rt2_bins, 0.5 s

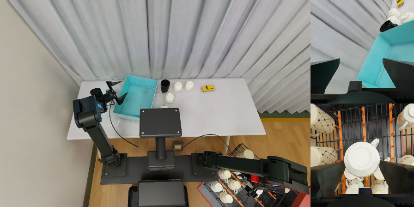R -132 -587 -6, -17 -32 -93, -59 79 -16, 64. L 449 231 205, 69 -71 -16, -53 -34 -78, 84. Camera -84 23 993, 47 0 -88, 0 -100 0

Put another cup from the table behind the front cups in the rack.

0 77 105 111 127 154 133 185 128 128 128 128 128 128 0
